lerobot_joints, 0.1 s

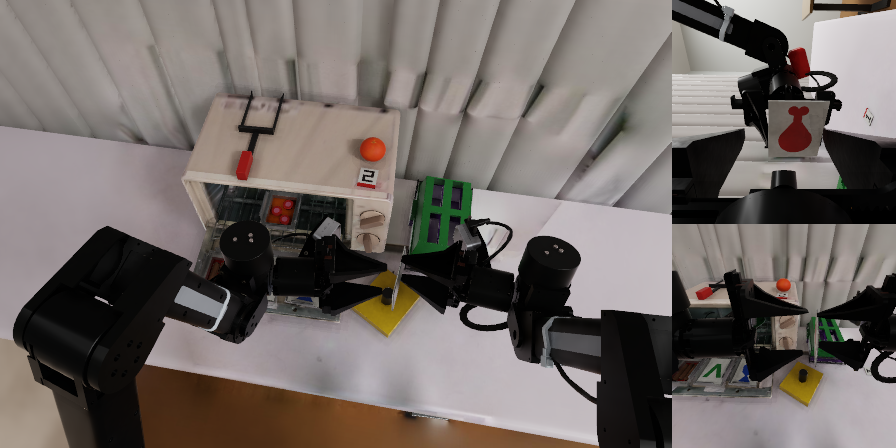R joints 0 110 43 50 -80 70, 352 -66 201, 15 99 -8, -2 8 100, 59. L joints -19 114 40 71 68 -86, 325 -20 212, 10 -100 0, -2 0 -100, 74. Camera 47 -2 793, 53 8 -84, 14 -99 0
{"right_j1.pos": 0.2, "right_j2.pos": 110.4, "right_j3.pos": 43.1, "right_j4.pos": 49.8, "right_j5.pos": -79.7, "right_j6.pos": 69.9, "right_grip.pos": 71, "left_j1.pos": -19.1, "left_j2.pos": 113.7, "left_j3.pos": 40.4, "left_j4.pos": 71.0, "left_j5.pos": 68.1, "left_j6.pos": -85.9, "left_grip.pos": 88}

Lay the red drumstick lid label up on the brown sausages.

{"right_j1.pos": 0.0, "right_j2.pos": 111.8, "right_j3.pos": 41.1, "right_j4.pos": 64.8, "right_j5.pos": -79.8, "right_j6.pos": 81.2, "right_grip.pos": 64, "left_j1.pos": -19.1, "left_j2.pos": 113.7, "left_j3.pos": 40.4, "left_j4.pos": 71.0, "left_j5.pos": 68.1, "left_j6.pos": -85.8, "left_grip.pos": 89}
